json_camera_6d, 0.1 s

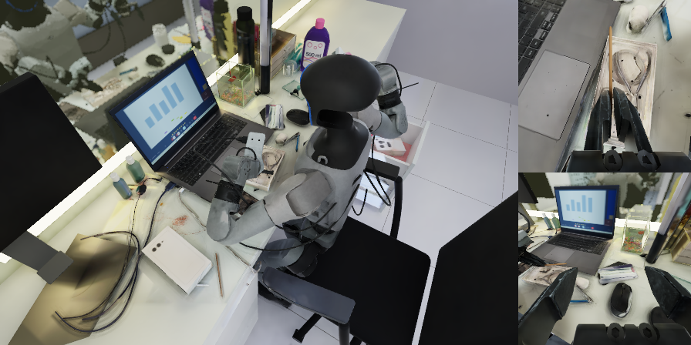R 175 -287 887, -94 6 32, 17 -75 64, 82. L -6 -29 870, 15 -10 98, 98 15 -13, 3. Camera 724, 0 -60 -80
{"right": {"position": [0.175, -0.287, 0.887], "rotation": [-0.282, -0.656, -0.700, 0.169, -0.752, 0.637], "gripper": 0.082}, "left": {"position": [-0.006, -0.029, 0.870], "rotation": [0.132, -0.984, -0.118, 0.980, 0.147, -0.131], "gripper": 0.003}}

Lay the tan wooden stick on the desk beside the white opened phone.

{"right": {"position": [0.175, -0.287, 0.887], "rotation": [-0.282, -0.656, -0.700, 0.169, -0.752, 0.637], "gripper": 0.082}, "left": {"position": [-0.026, 0.001, 0.838], "rotation": [-0.026, -0.992, -0.121, 0.995, -0.013, -0.101], "gripper": 0.000}}
